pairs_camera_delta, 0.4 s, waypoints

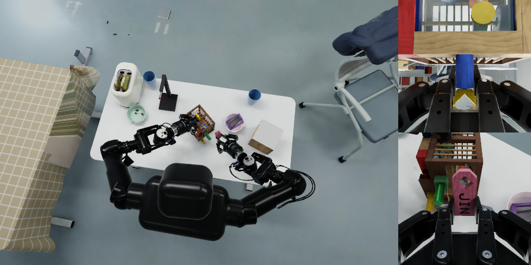R 115 25 1366, -52 -49 70, 78 -60 15, 29. L -9 -73 1362, 71 -37 60, -60 -77 23, 23. Camera 1444, -1 -28 -96

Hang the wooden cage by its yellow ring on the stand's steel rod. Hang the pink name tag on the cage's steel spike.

R: position x=-10 y=-12 z=+9 rotation rx=-0.1 ry=-0.7 rz=+0.9 grip=-12 | L: position x=+0 y=+0 z=+0 rotation rx=+0.0 ry=+0.0 rz=+0.0 grip=-13
